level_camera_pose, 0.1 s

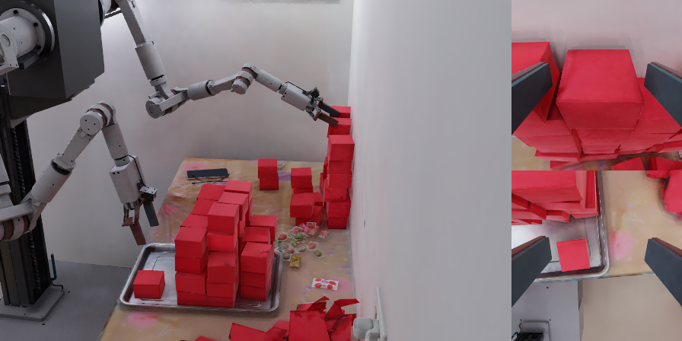R -255 782 1360, 25 97 -4, -21 2 -98, 78. L 257 701 1944, 87 47 -13, -15 0 -99, 78. Camera 990, 0 41 91, 100 0 0
R436696590525597496479502402078 L564675736587547487485500401078

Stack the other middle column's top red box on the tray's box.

L564676736588546487485500401078
